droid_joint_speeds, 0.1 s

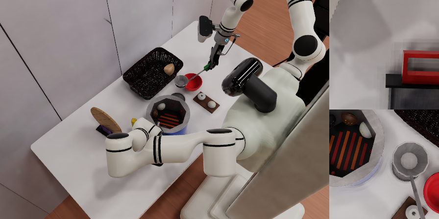R joints 80 46 44 111 -72 76 29, 290 -159 301, 13 11 -99, 64 -77 0, 18. L joints -53 -66 -7 -103 122 -26 163, 279 164 69, 14 -31 -94, 90 44 -1, 43. Camera -96 540 1202, 36 -39 -85, -74 -68 0

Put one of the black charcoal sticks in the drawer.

[0.00, 0.00, 0.00, 0.00, 0.00, 0.00, 0.00, 1.00, 0.05, -0.21, 0.02, 0.23, 0.07, 0.04, 0.00, 1.00]
